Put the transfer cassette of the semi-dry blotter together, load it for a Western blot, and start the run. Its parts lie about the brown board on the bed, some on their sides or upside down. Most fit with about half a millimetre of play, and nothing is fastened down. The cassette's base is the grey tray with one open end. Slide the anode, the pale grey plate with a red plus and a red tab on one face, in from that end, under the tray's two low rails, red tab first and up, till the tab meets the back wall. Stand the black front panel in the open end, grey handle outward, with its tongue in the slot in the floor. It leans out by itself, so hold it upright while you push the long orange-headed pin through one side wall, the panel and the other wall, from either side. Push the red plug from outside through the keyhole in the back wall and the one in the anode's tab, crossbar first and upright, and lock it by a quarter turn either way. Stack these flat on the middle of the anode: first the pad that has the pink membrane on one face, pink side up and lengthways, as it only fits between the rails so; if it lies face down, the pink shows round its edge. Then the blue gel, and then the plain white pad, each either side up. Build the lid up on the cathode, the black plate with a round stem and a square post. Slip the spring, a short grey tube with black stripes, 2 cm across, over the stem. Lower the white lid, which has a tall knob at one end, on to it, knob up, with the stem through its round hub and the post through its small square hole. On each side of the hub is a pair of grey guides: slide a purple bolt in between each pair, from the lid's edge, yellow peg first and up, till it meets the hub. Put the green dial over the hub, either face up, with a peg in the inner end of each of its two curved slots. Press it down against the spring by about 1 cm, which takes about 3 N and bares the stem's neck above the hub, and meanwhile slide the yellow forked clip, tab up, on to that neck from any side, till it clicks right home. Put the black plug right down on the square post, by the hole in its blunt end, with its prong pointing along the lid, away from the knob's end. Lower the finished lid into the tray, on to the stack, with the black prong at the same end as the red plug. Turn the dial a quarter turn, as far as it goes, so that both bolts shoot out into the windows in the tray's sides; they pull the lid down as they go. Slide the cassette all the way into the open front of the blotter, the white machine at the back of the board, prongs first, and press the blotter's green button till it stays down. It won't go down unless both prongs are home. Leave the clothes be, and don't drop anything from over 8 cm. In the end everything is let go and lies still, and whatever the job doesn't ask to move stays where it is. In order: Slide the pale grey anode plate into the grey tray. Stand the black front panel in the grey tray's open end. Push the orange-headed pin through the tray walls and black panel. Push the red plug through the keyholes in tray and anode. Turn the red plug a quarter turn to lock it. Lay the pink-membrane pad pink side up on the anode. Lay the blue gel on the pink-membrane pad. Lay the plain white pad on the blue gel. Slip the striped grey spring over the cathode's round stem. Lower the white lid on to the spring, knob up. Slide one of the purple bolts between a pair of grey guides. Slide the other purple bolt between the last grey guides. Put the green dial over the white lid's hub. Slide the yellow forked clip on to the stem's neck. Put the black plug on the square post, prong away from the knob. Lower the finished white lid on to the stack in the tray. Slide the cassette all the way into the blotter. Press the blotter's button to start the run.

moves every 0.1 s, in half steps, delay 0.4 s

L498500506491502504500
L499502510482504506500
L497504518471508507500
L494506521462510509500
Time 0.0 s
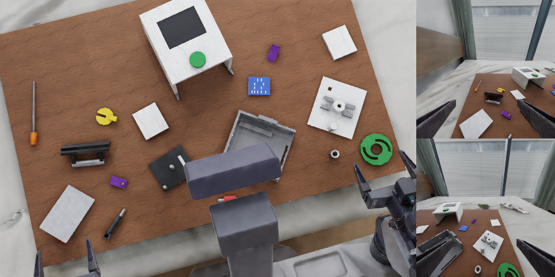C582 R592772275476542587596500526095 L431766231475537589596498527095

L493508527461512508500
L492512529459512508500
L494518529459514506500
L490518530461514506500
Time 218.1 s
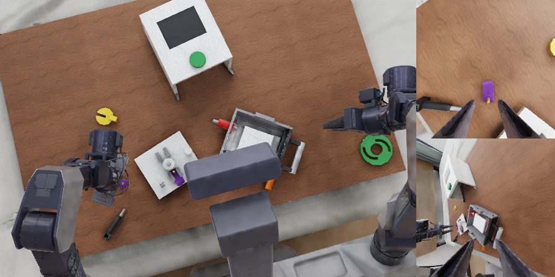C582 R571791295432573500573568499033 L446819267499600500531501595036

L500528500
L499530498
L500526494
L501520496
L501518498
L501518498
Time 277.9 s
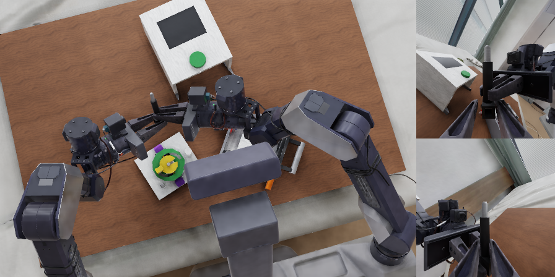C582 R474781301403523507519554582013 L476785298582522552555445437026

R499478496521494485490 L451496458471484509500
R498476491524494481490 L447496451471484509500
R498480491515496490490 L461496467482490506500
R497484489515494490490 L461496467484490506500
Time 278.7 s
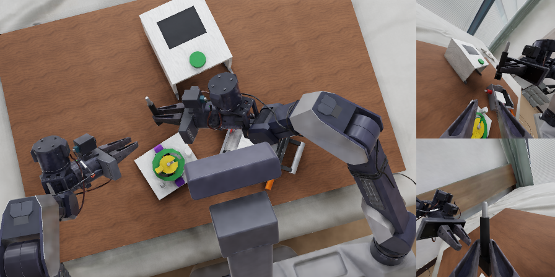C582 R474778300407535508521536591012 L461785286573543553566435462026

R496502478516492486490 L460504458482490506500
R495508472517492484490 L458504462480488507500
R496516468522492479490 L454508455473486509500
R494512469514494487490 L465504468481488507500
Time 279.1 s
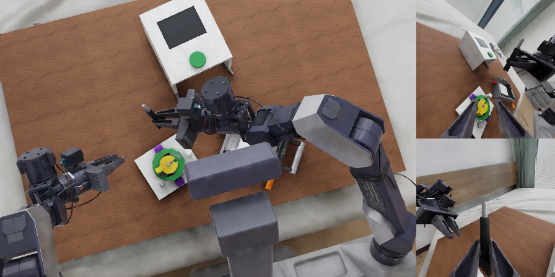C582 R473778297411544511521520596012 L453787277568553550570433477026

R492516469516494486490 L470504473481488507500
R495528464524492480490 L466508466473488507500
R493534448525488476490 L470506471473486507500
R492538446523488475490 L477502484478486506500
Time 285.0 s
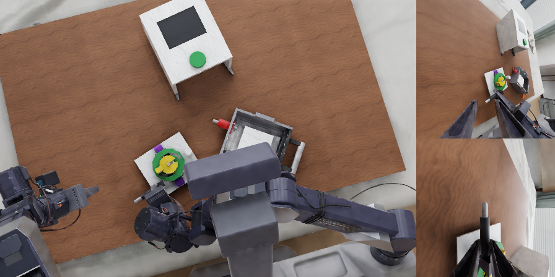C582 R470818263464572559461430560013 L439791261552578534578440520026

R501512498
R501514498
R501510498
R501506498
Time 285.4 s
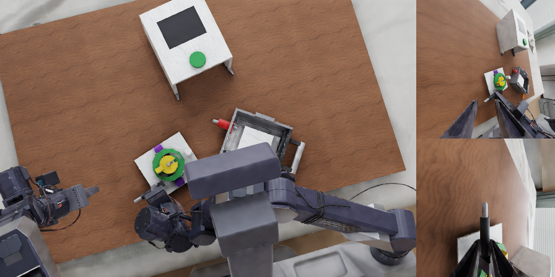C582 R470819263464572560461430560013 L439791261552578534578440520026

R502506499
R502506499
hold
hold
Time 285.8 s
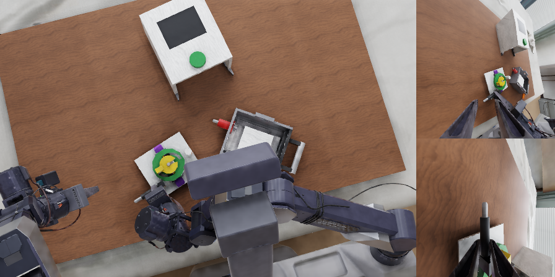C582 R470820263464571560462430560013 L439791261552578534578440520026

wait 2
R500502500500498500514
R500502500500498500512
R502502501501500498509
R498494499
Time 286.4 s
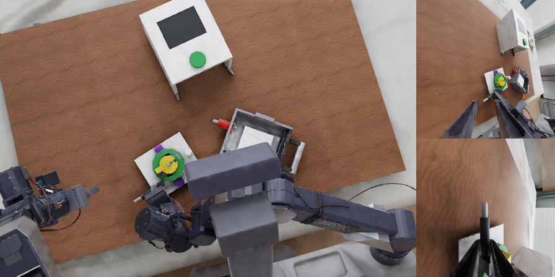C582 R470820263463571560462430560012 L439791261552578534578440520026

R498492499
R498494501
R498494499
R498496499
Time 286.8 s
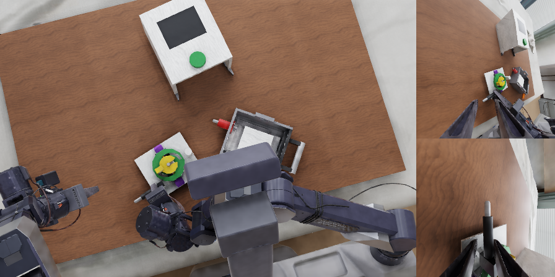C582 R470822263464572559460431560023 L439791261552578534578440520026

R505478491
R511462482
R510454478493502504500
R507460481486506505500
R511468499477510500500
R511470511471514500500
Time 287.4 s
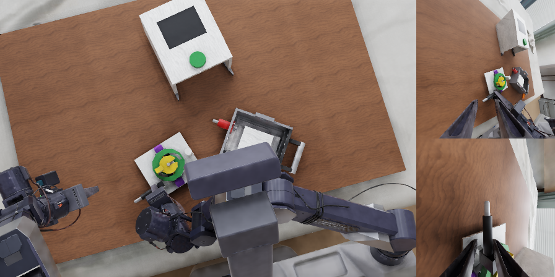C582 R471820262464572559460431560023 L439791261552578534578440520026

R514470531468518502540
R516472540468518502540
R520478549468518502540
R519480551468518502538
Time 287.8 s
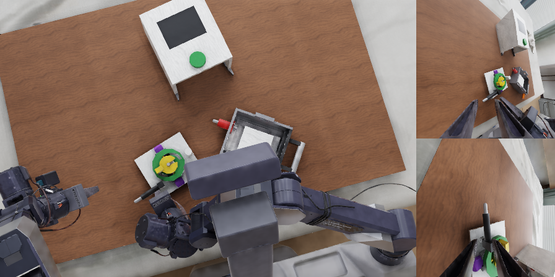C582 R474814258467580550465441572023 L439791261552578534578440520026

R520486555467520501526
R515488552468518502510
R510492540481512501500
R508498531484510500500
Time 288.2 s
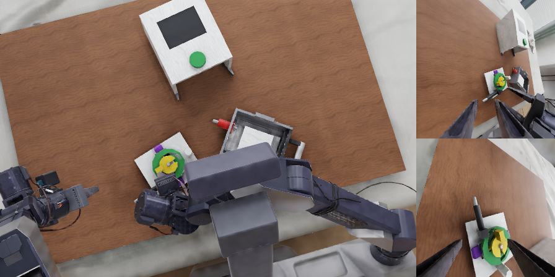C582 R477811263471589535473457586076 L439791261552578534578440520026

R508504523479510501500
R507508527482512499500
R506506522490508499500
R503508513487506501500
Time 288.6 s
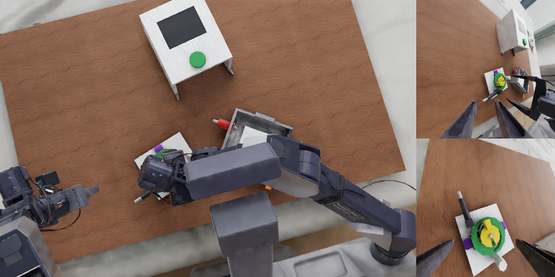C582 R480809271473594521482474595093 L439791261552578534578440520026

R504510509484508500500
R504512516484510500500
R503512513488508499500
R502512509488508499500
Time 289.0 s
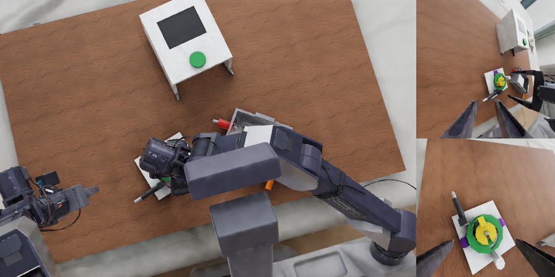C582 R481809275474596512488485598093 L439791261552578534578440520026

R499514504486506498500
R501512504492504500500
R501508504
hold
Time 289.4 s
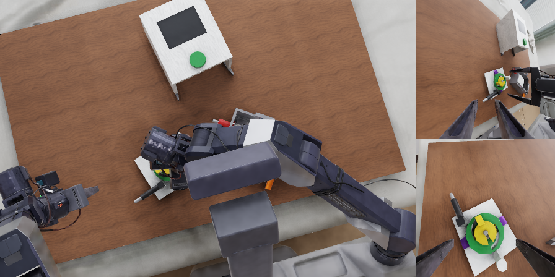C582 R481811276474596503493495600093 L439791261552578534578440520026

hold
hold
R496516501
R492528500
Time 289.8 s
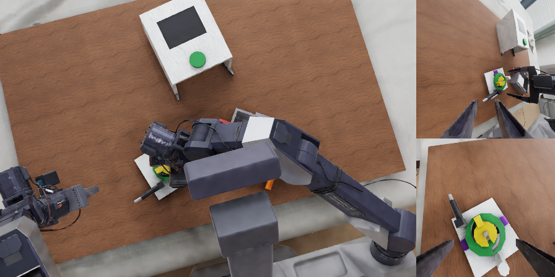C582 R481812277474597499495499600093 L439791261552578534578440520026

R494532500501498498500
R496528501
R494520500
R494518500
R494518500
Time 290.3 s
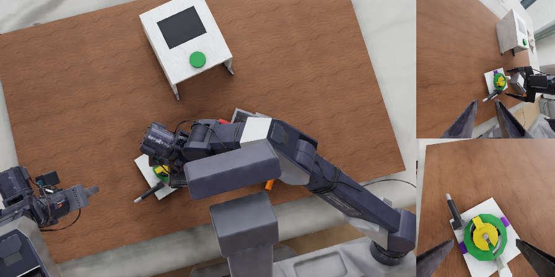C582 R480815277474597499495500600093 L439791261552578534578440520026

R498514501
R497514503
R495514503
R498512501
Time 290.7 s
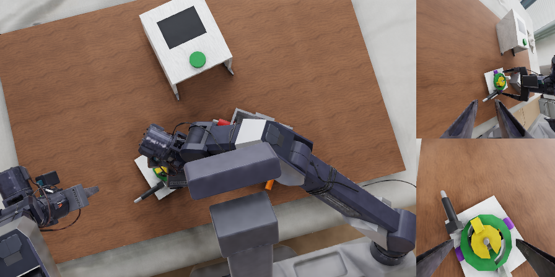C582 R479819276474597499495500600093 L439791261552578534578440520026

R500508500
hold
hold
hold
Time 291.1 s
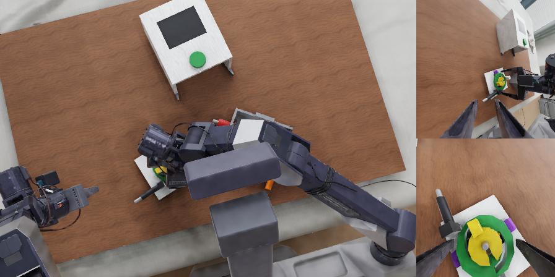C582 R478821277474597499495500600093 L439791261552578534578440520026

R499500502502500499460
R500500500502500499460
R500502500500500500460
R500502500500500500460
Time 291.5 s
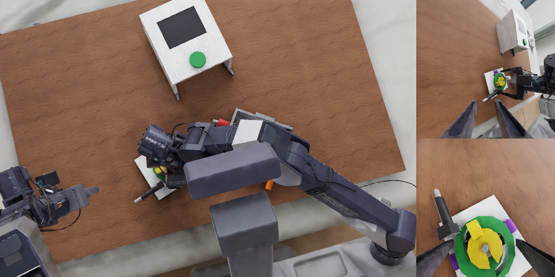C582 R478821277474597499495500600093 L439791261552578534578440520026

R500500500500500500460
hold
hold
hold
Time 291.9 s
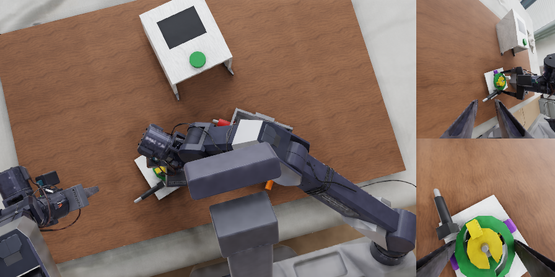C582 R478821277474597499495499600080 L439791261552578534578440520026

hold
R500478500
R500458500
R500446500500506500490
R495430503501512504490
R515420506502524509490
R542420507502534509490
R561430510502530507490
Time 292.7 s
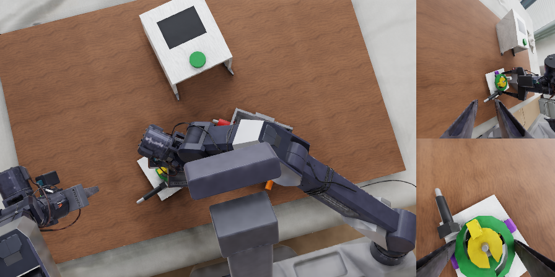C582 R481819276479598498496501600080 L439791261552578534578440520026

R563440511502524507490
R565446513502524507490
R540458513500514506490
R540464513500514506490
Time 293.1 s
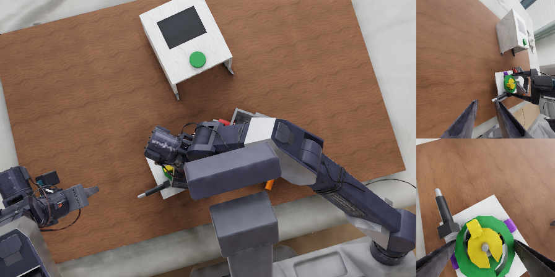C582 R487811276478598502512500599080 L439791261552578534578440520026

R553468512502520507490
R572468509501520504490
R542470511501512504490
R538470514502514507490
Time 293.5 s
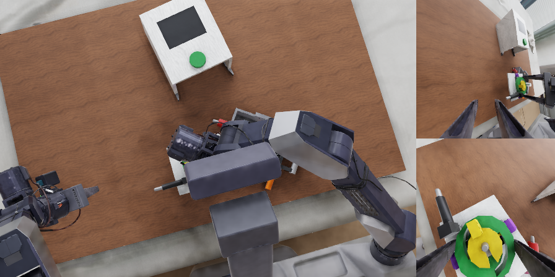C582 R498805277478597505525500597080 L439791261552578534578440520026

R553474512502518507490
R574476510501520504490
R545478510501514504490
R540478515502516507490
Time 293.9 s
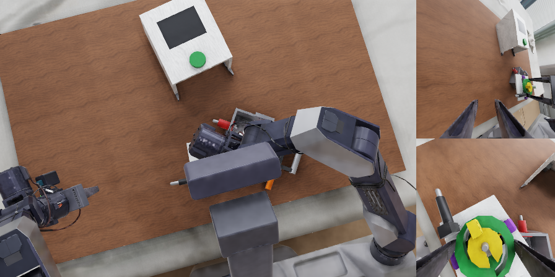C582 R509803277479597507534501594080 L439791261552578534578440520026

R553484512502520507490
R574486510501522504490
R574488511501524504490
R562488517503524505490
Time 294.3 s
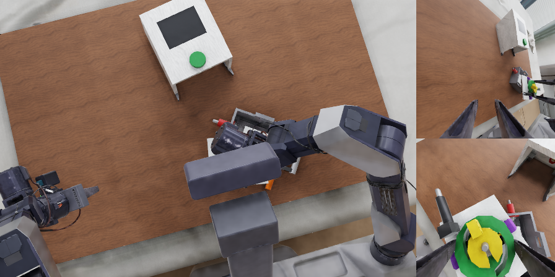C582 R520801278478597510545501589080 L439791261552578534578440520026

R552492514501522504490
R540494513501518504490
R530498512501518504490
R522500512503518505490
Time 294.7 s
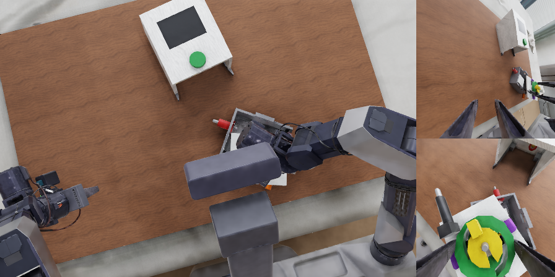C582 R534801279481598512556500583080 L439791261552578534578440520026

R516502510501516504490
R512502509501514504490
R510500509501512504490
R504502509501512502490
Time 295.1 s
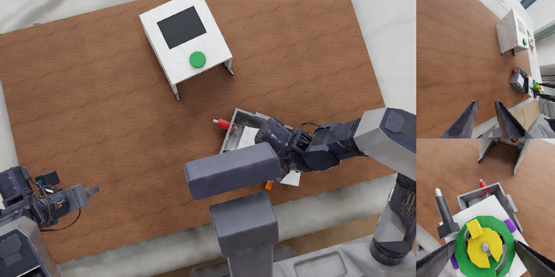C582 R543802281483597514566501575080 L439791261552578534578440520026

R497506510501512502490
R495510511501512502490
R498506508502510501490
R499500504
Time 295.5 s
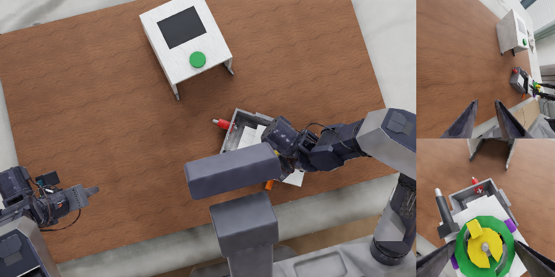C582 R545804281483597515571501570080 L439791261552578534578440520026

R495496503
R495494503
R495494503
R495494503
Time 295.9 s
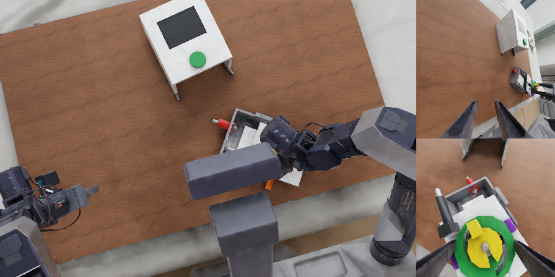C582 R545806282485598516576501565080 L439791261552578534578440520026

R497494503
R497496503
hold
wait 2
R480498511
